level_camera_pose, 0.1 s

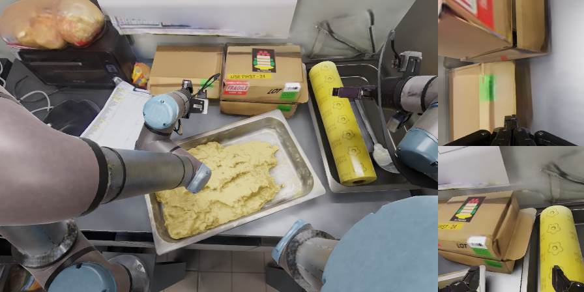R 350 536 426, -35 71 61, 94 29 20, 87. L -117 666 520, 11 71 70, -12 71 -70, 1. Camera 769, -2 90 44, 100 3 0
R587634357465571561594529520087 L471667380511571570488571430001

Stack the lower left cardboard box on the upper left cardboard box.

R588634356465571561594529519088 L470671380511571570489571430000
